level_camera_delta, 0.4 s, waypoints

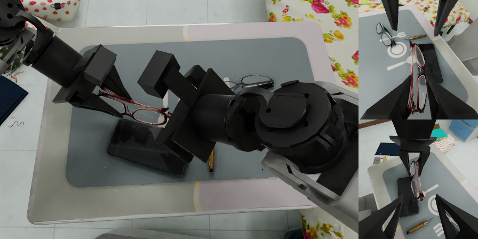R -24 375 126, -63 70 33, 46 0 89, 71. L -110 423 154, 64 69 -33, -40 -7 -91, 33. Camera 494, -2 96 29, 100 2 0

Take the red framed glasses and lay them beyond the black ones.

R492509500500498500501 L499494509502507501494
